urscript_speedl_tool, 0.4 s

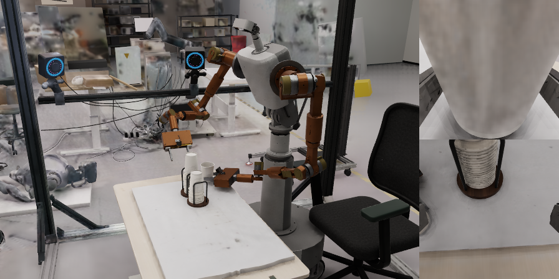R -156 815 1952, 21 67 -71, -96 0 -28, 84. L -5 924 1951, -90 15 42, 42 -1 91, 58. Camera 976, 0 34 94, 100 0 0

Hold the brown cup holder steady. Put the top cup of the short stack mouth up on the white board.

speedl(in_tool([0.000, 0.000, 0.000, 0.00, 0.00, 0.00]), a=5) # right
rq_move(0) # right
speedl(in_tool([-0.008, -0.001, 0.004, 0.00, 0.00, -0.01]), a=5) # left
rq_move(86) # left
